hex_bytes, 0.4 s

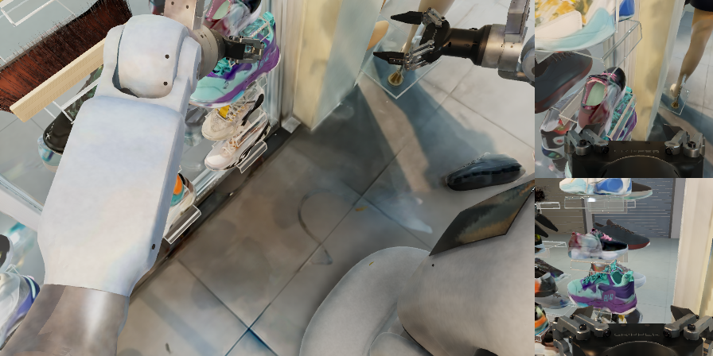R 226 609 590, -87 29 41, 43 1 90, 103. L -54 541 514, 23 65 72, 95 -1 -31, 86. Camera 1355, 0 91 42, 100 0 0

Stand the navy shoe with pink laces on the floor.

8008008008008008000008945F29108097F87FA2BE
